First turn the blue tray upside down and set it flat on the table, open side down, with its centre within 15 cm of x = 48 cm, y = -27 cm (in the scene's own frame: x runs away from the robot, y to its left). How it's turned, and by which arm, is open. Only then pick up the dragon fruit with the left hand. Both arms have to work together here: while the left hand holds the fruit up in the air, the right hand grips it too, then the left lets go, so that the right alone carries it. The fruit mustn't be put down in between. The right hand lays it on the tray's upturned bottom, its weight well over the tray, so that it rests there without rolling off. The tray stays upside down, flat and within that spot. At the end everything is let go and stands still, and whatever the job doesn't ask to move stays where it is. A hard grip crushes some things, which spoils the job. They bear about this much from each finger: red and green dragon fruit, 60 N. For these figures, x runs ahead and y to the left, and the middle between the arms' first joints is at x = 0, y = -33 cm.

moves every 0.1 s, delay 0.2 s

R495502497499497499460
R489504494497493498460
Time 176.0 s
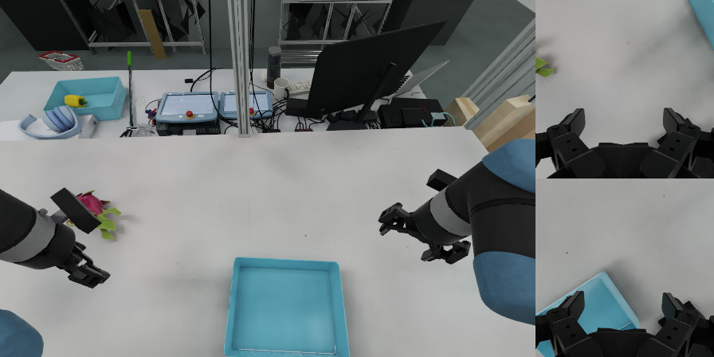C557 R577627290499600500581501441085 L412630278501600499580499439085

R476510486494486496460
R467515480491481495469
R454521472488473493484
R447523468485468492494
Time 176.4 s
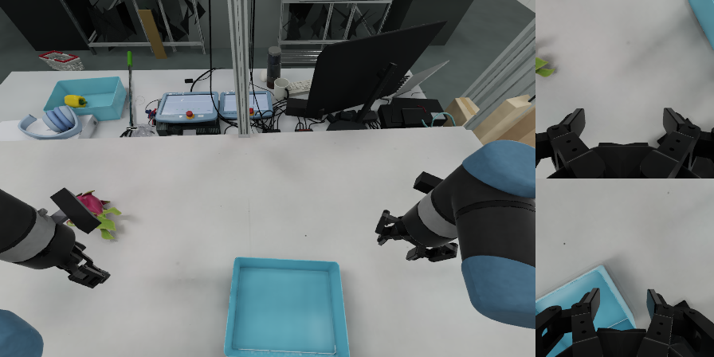C557 R572629287502600496587496450048 L412630278501600499580499439085

R441526464484464491500
R440526464483464490500
R440526464484464490500
R440526464484464490500
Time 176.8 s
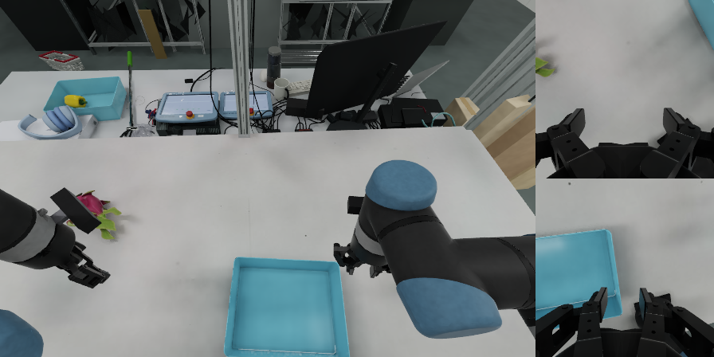C557 R553637276517597483598481490037 L412630278501600499580499439085

R441525464484464490500
R441525465484464490500
R441524466484464490500
R441525466484465490500
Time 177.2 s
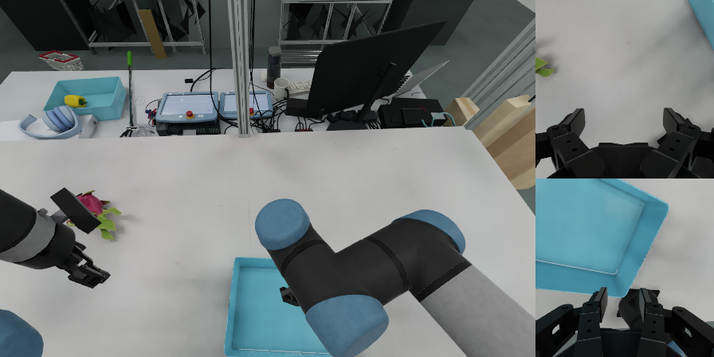C557 R531646263538590477588472538037 L412630278501600499580499439085

R441525466484464490500
R441525466484464490500
R441524467484464490500
R442524467485465490500
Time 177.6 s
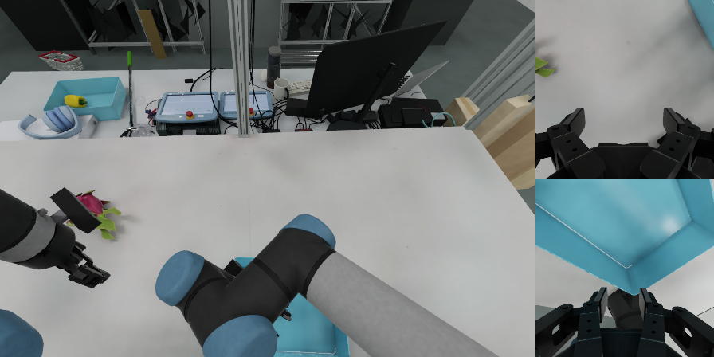C557 R509655251558579482558475577037 L412630278501600499580499439085

R450521471487470491500
R457518475489474492500
R471513484492482494500
R479510488494487496500
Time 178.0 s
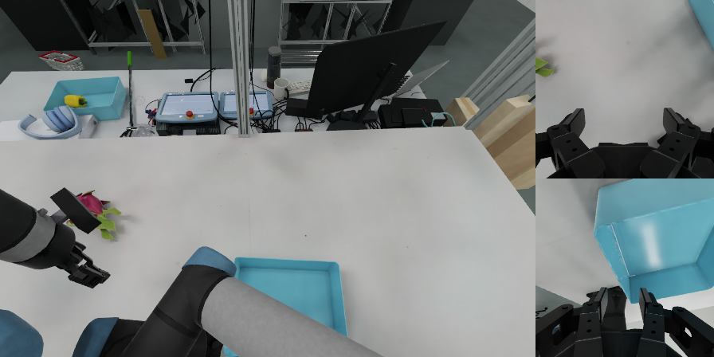C557 R489662240571570496519486597037 L412630278501600499580499439085

R492505494497494498500
R497502497498497499500
hold
hold
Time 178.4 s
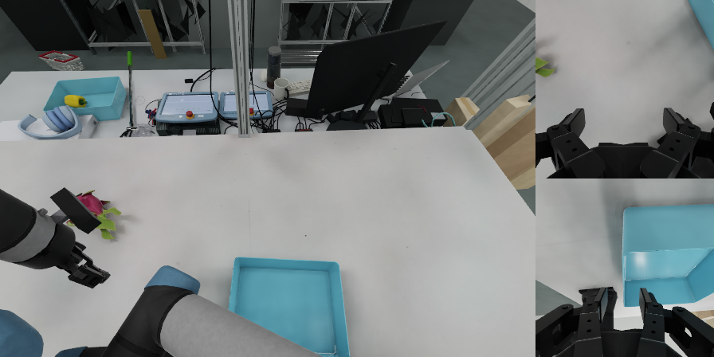C557 R481665236574567502504492600037 L412630278501600499580499439085

hold
hold
R505507500
R508514500
R515528501
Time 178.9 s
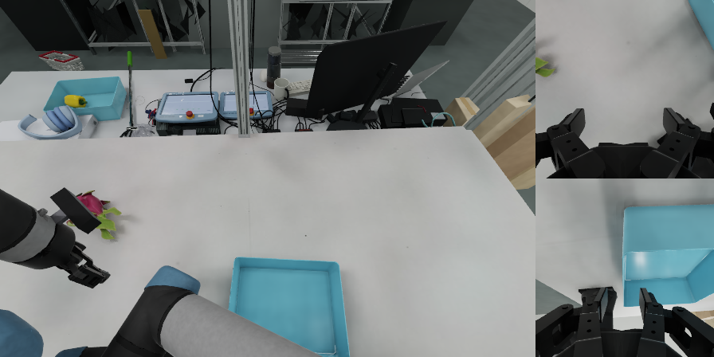C557 R482666236574567502504492600037 L412630278501600499580499439085

R520536502501500499500
R523537502
R522532501
R517522501
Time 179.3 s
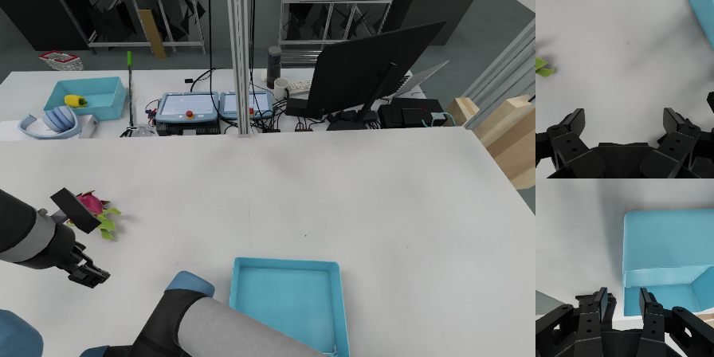C557 R487675236575567503504492600037 L412630278501600499580499439085

R513515501
R506506501
R503502500
hold
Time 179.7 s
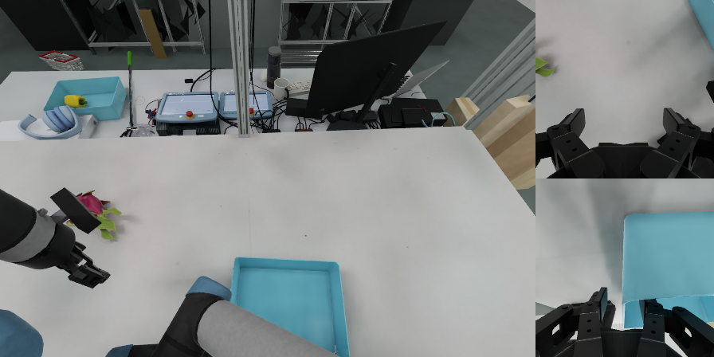C557 R493683236575566503504492600037 L412630278501600499580499439085

hold
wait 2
R500500501500500500464
R500500501500500500464
R500500500500500500466
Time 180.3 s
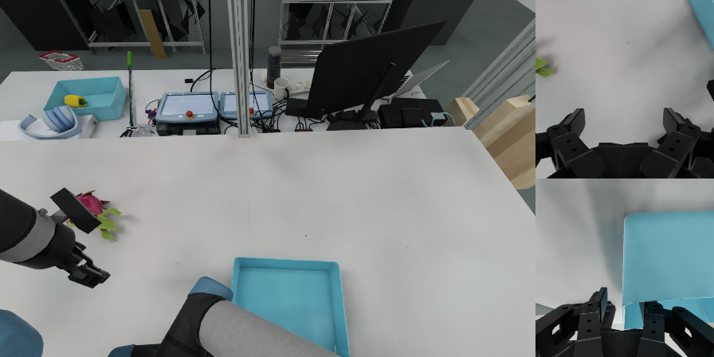C557 R493683236575566503504492600036 L412630278501600499580499439085

R500500500500500500481
hold
hold
hold
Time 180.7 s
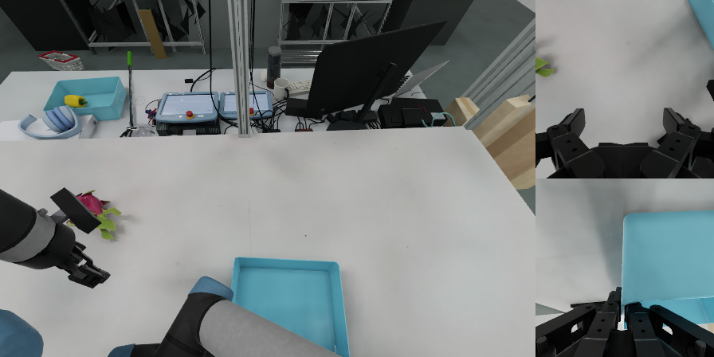C557 R493683236575566503504492600004 L412630278501600499580499439085

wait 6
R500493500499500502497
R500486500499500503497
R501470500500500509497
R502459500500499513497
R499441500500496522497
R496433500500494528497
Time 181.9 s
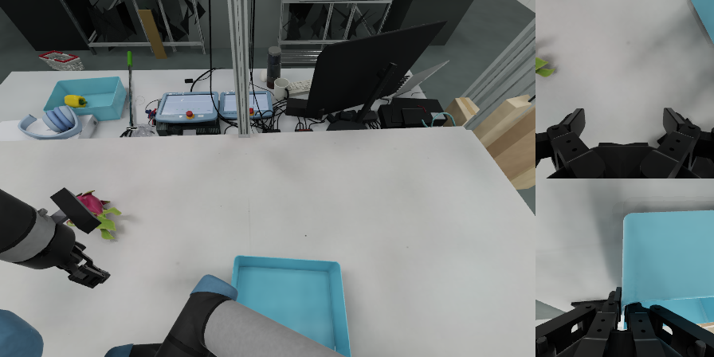C557 R493677236570571503504492600004 L412630278501600499580499439085

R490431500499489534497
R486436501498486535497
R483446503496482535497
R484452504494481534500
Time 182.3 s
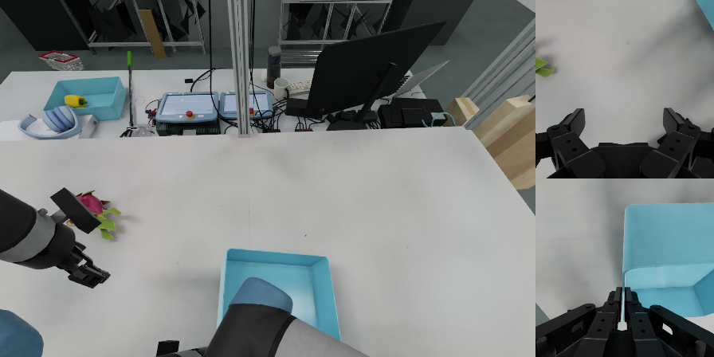C557 R491653237540591507497494600003 L412630278501600499580499439085

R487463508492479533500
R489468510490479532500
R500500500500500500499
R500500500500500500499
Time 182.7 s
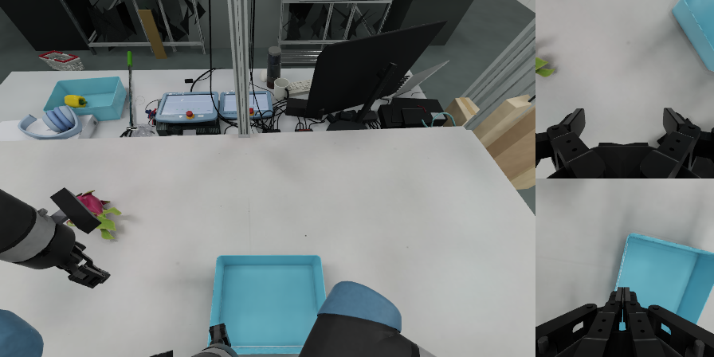C557 R485637238497600504474496597002 L412630278501600499580499439085

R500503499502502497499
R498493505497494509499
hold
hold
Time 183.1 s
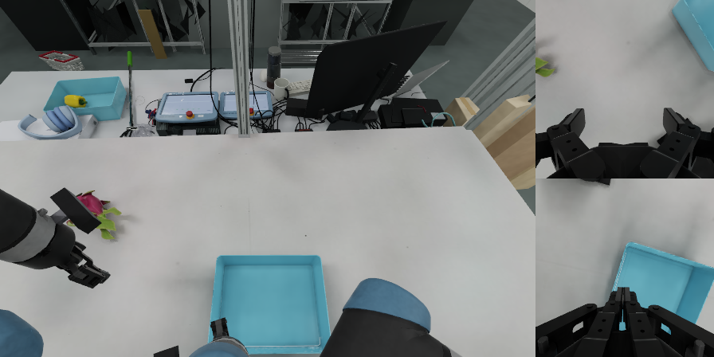C557 R485635239491600502471495596002 L412630278501600499580499439085

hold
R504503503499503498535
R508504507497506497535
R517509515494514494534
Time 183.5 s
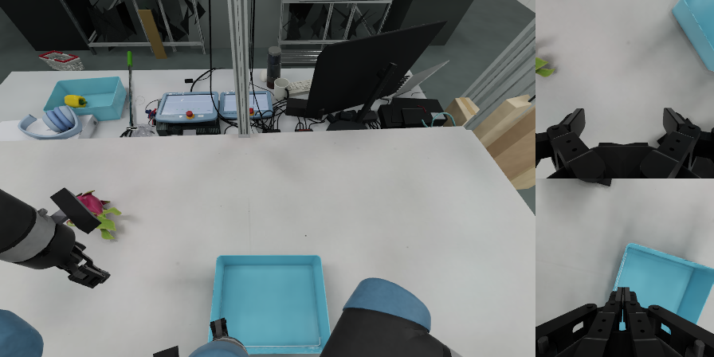C557 R485635239491600502471496596002 L412630278501600499580499439085

R522512521492519492521
R532517530489527488509
R537519535487530486500
R541521538485534484500
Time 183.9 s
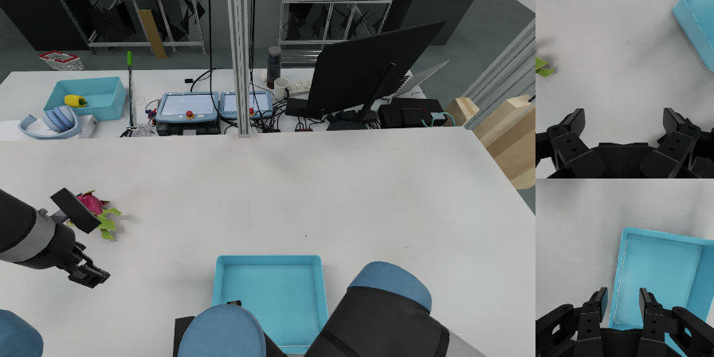C557 R492639245499600495489505599036 L412630278501600499580499439085

R541521538485534484500
R541521538485534485500
R542521539485534485500
R541521539485534485500
